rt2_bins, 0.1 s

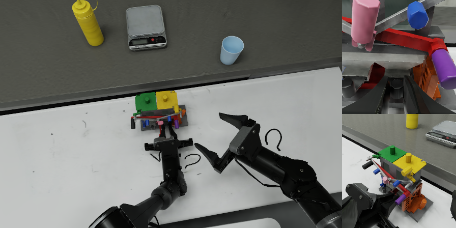R 326 -131 233, 69 62 -36, 67 -75 -1, 98. L 417 -21 53, 96 -3 -27, -3 -100 0, 13. Camera 161 1 794, 38 -5 -92, -14 -99 0

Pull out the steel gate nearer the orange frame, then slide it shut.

0 128 128 128 128 128 128 2 127 127 128 128 128 127 255
